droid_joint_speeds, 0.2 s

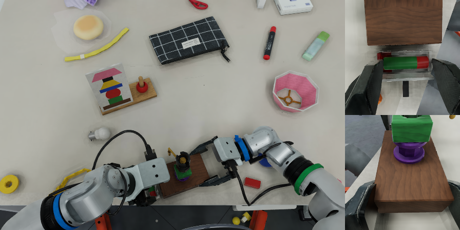R joints -46 -47 54 22 42 -15 73, 235 -52 23, -17 92 -36, 98 19 1, 70. L joints -46 56 -36 -45 -36 82 -36, 210 65 31, 7 -42 -90, -99 -17 0, 52. Camera 76 32 671, 43 -7 -90, -15 -99 0

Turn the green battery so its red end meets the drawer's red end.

[0.00, 0.00, 0.00, 0.00, 0.00, 0.00, 0.00, 0.30, -0.05, 0.08, -0.01, 0.03, -0.28, -0.09, 0.21, 0.86]
